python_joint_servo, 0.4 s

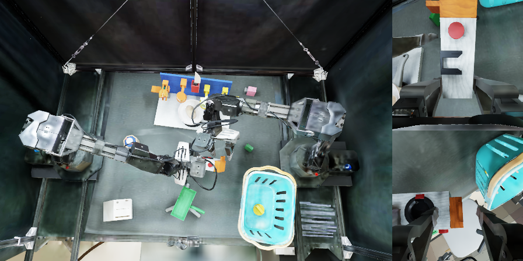R joints -20 16 6 37 95 -87, -8 -113 155, -69 -18 -70, -28 -83 48, 54. L joints -10 13 21 42 26 -32, -20 -25 97, 20 -60 -77, -95 9 -31, 40. Camera -192 -20 1043, 30 0 -95, 3 -100 1
right.servo_j([-0.356, 0.277, 0.102, 0.646, 1.662, -1.519])
right.gripper.move(0.054)
left.servo_j([-0.170, 0.233, 0.361, 0.731, 0.461, -0.563])
left.gripper.move(0.040)

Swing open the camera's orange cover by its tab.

right.servo_j([-0.344, 0.258, 0.109, 0.651, 1.660, -1.529])
right.gripper.move(0.055)
left.gripper.move(0.000)
